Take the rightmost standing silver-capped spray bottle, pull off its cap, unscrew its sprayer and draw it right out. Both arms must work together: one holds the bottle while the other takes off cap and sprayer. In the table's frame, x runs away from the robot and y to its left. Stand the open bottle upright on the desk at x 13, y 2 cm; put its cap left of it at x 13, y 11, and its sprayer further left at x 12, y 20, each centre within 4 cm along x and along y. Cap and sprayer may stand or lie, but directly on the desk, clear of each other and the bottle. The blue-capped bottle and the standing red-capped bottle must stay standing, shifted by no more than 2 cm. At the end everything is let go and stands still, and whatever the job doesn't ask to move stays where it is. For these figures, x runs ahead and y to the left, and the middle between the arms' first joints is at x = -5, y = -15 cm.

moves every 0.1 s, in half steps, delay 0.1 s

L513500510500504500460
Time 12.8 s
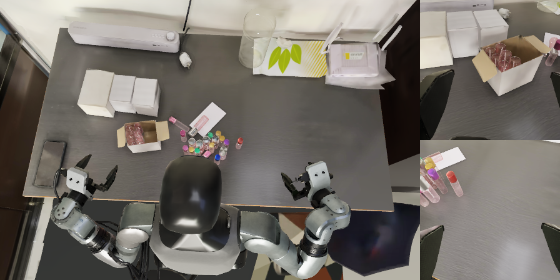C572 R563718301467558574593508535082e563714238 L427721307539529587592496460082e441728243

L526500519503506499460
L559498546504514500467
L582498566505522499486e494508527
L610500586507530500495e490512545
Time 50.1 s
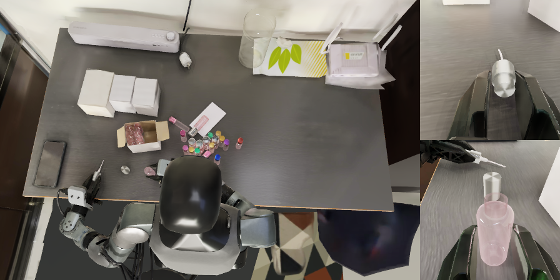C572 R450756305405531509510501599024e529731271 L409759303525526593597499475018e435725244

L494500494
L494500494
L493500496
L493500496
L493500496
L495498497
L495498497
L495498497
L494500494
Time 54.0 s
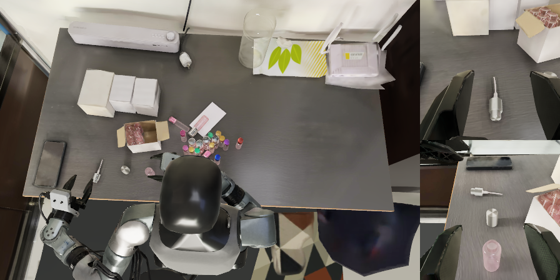C572 R457733304405531509510501600051e532730272 L407737297526527593597498474047e434712230

L495496497
hold
hold
hold
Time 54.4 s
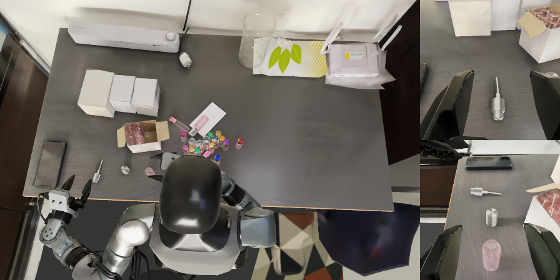C572 R457733304405531509510501600051e532730272 L407736297525527593597499474047e434712230

hold
hold
hold
hold
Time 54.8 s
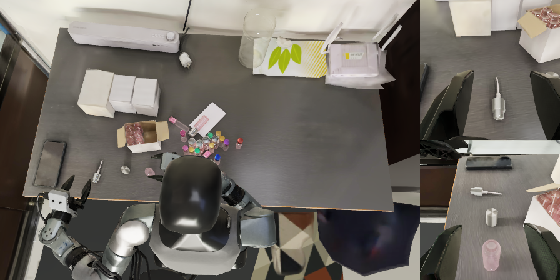C572 R457733304405531509510501600051e532730272 L407736297525527593597499475047e434712229

hold
hold
hold
hold
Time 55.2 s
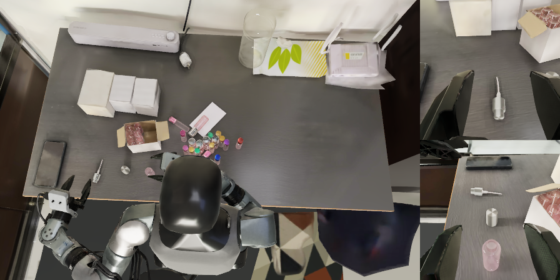C572 R457733304405531509510501600051e532730272 L406736297525527593597499475047e434712229

hold
hold
hold
hold
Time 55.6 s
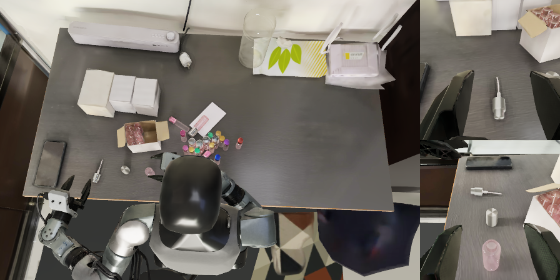C572 R457733304405531509510501600051e532730272 L406736297525527593597499475047e434712229

done
